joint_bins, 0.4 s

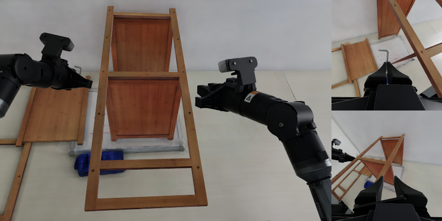R joints 13 61 -69 22 47 -11, 294 -163 387, 74 44 -51, 38 -90 -22, 27. L joints -12 87 -88 -15 59 8, 380 170 319, 53 -31 -79, -39 -92 10, 3. Camera -122 1 860, 59 -10 -80, -6 -99 8

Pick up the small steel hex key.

141 160 77 150 146 122 66 102 115 129 116 99 141 0
